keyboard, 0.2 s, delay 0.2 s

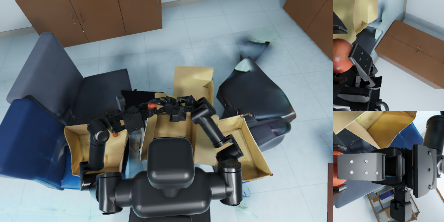R -95 931 556, -98 19 5, -15 -88 45, 49. L -93 931 556, 83 14 54, 54 -45 -71, 68. Camera 1401, -1 87 50, 100 2 0

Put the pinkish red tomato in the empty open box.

R> d20 f1 s3 k1 e1 x2 L> a12 r2 s8
